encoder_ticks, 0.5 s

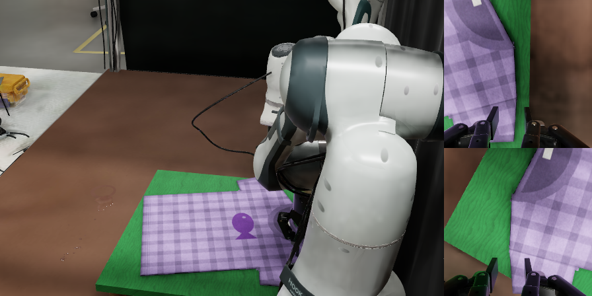R joints 41 -23 29 -166 19 144 -70, 135 -220 124, 0 0 -100, 85 53 0, 36. L joints -42 -7 -45 -150 -8 145 10, 41 101 123, 0 0 -100, -100 -2 0, 36. Camera 37 1113 923, 17 -86 -48, -98 -19 0
2509,1789,2383,161,2263,3687,1246,36,1574,1972,1538,338,1961,3700,2161,36

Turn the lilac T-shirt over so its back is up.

2499,1838,2403,155,2256,3743,1260,36,1590,2021,1525,333,2025,3743,2110,36
